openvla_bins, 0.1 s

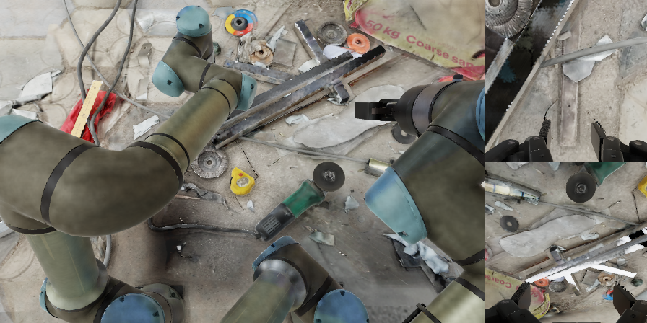R 265 -97 613, 1 -18 98, -100 2 2, 88. L -111 -206 1028, -1 32 95, -86 -48 15, 46. Camera 974, 1 -33 -94

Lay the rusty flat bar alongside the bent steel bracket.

128 128 128 128 128 128 255 128 131 137 130 126 130 131
